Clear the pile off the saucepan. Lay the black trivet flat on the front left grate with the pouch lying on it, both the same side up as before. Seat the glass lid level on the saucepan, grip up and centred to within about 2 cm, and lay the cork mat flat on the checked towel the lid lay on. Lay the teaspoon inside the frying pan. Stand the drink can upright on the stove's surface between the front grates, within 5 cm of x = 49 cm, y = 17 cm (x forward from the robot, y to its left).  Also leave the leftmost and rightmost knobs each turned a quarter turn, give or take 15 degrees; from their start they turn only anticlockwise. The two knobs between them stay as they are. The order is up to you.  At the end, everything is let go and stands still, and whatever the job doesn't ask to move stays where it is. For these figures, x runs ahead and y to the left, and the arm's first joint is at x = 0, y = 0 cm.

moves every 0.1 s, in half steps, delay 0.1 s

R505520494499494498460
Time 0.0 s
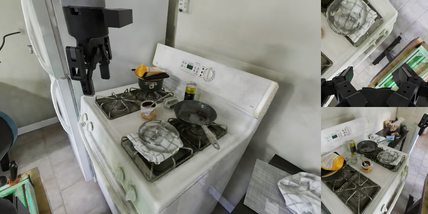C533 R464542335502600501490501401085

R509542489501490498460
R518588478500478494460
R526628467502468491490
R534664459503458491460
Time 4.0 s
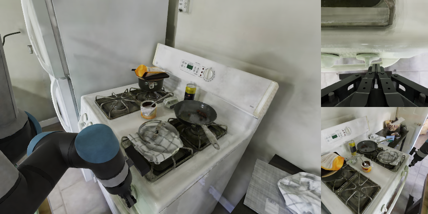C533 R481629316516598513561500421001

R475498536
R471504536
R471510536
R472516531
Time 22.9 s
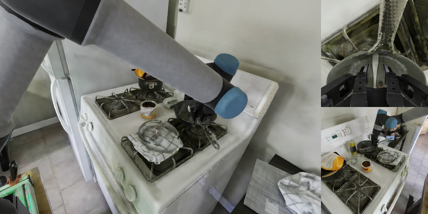C533 R549599389496596527401500487026

R375378445500494500500
R361396445499472498500
R358416448499452496500
R381446458498422492500
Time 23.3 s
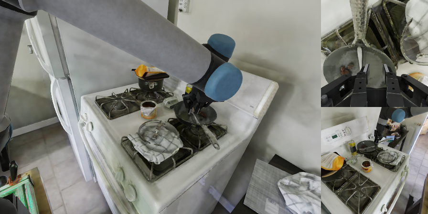C533 R535585383495596527402500480026

R404468466497398490500
R425486472497380488500
R439498478497370488500
R447504482497364488500
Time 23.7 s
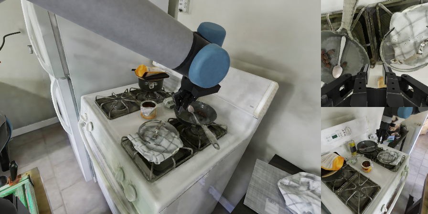C533 R525582379489597522419504442026

R451506483497362488500
R454504484497360488500
R456504486499360488500
R456504486499358488500
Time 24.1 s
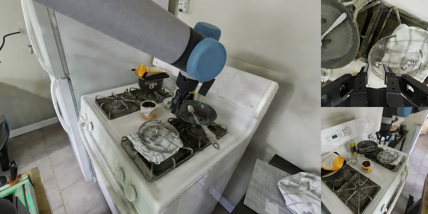C533 R519583377483598512464505407026

R459504487499358488500
R456504486496358487500
R456506486496360487500
R456506486496360487500
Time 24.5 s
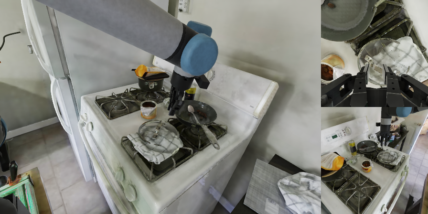C533 R514583375485599502522505403026

R456506486496360487500
R456506486497362488500
R459506487497364488500
R466506489495386491500
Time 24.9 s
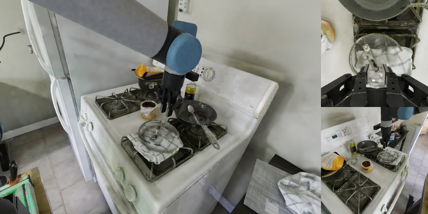C533 R509584373492599494572501431026

R471506492495406491500
R479504494498438494500
R486502496499462496500
R491502498499480498500
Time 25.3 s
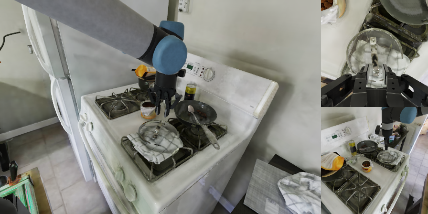C533 R506585372498600490592498461026

R494500500499490498500
R496500501
R496500501
hold
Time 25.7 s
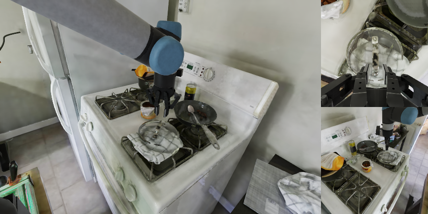C533 R506585372499600490593497465026

hold
hold
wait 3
R499520498501500502514
R499538498501500502514
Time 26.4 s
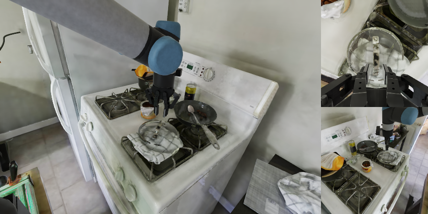C533 R505585372500600490594497465026

R499562496501502502514
R501582496501502502514
R500586494
R500584494501502504500
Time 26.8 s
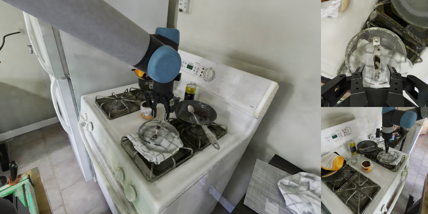C533 R505592372499600490594497465040

R500564494
R501544496
R501528496
R501516496
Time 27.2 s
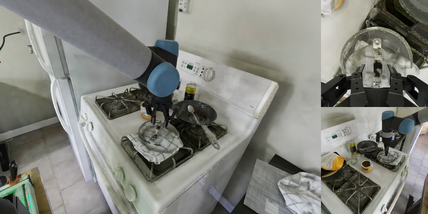C533 R505598372498600491593498464040

R503510497
R503508497
R503506497
R501504498
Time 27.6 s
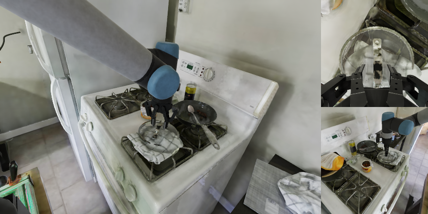C533 R505600372498600491593499464040

hold
hold
hold
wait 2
R500498500499500498460
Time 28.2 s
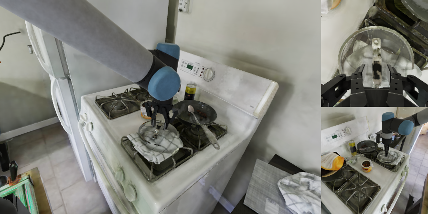C533 R505600371498600491593499464040

R500498500499500498460
R500498500499500498460
hold
R499498502502500499473
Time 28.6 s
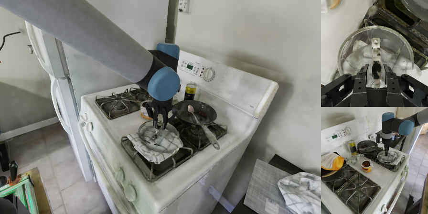C533 R505600371498600491593498464014

R499498502502500499486
R499498502502500499486
R501498502500500500486
hold
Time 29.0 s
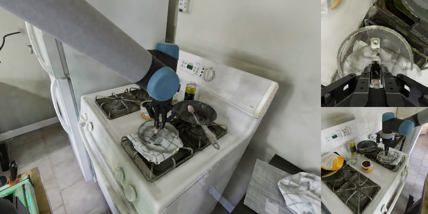C533 R505600371498600491593498464015

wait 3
R501476502
R499454502
R468444512
R437438521
R389454539500504500490
